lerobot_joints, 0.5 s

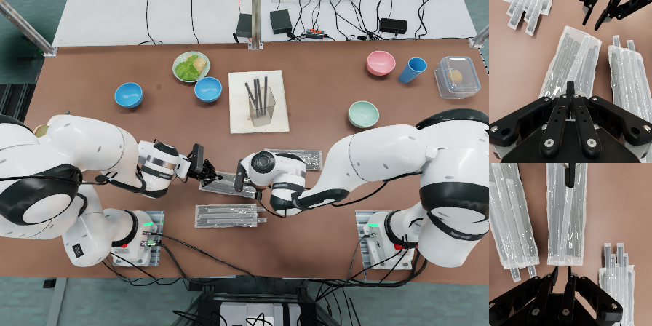R joints 61 20 11 -129 -11 149 -1, 165 -6 58, 2 1 -100, 99 -16 2, 26. L joints -63 4 19 -161 -113 135 140, 205 165 71, -13 -76 -64, -96 -8 28, 0. Camera -54 28 1051, 31 3 -95, 0 -100 -3
{"right_j1.pos": 61.2, "right_j2.pos": 20.4, "right_j3.pos": 10.6, "right_j4.pos": -128.8, "right_j5.pos": -11.0, "right_j6.pos": 148.9, "right_j7.pos": -0.6, "right_grip.pos": 29, "left_j1.pos": -62.6, "left_j2.pos": 4.2, "left_j3.pos": 18.6, "left_j4.pos": -161.1, "left_j5.pos": -112.8, "left_j6.pos": 135.4, "left_j7.pos": 140.0, "left_grip.pos": 0}

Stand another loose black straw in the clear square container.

{"right_j1.pos": 61.3, "right_j2.pos": 21.3, "right_j3.pos": 10.9, "right_j4.pos": -127.9, "right_j5.pos": -8.7, "right_j6.pos": 148.1, "right_j7.pos": -1.3, "right_grip.pos": 29, "left_j1.pos": -62.5, "left_j2.pos": 3.6, "left_j3.pos": 17.8, "left_j4.pos": -161.3, "left_j5.pos": -114.7, "left_j6.pos": 136.0, "left_j7.pos": 142.1, "left_grip.pos": 0}
